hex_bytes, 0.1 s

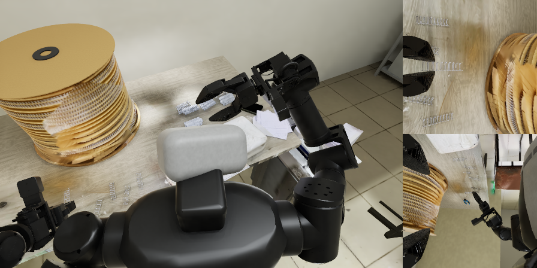R -12 467 474, -89 42 -20, -38 -90 -21, 92. L -491 766 326, -25 77 59, 93 1 38, 17. Camera 849, -2 76 65, 100 2 0

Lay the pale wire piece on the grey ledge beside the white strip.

81580480E81081C7BB000800800800800800800EF2
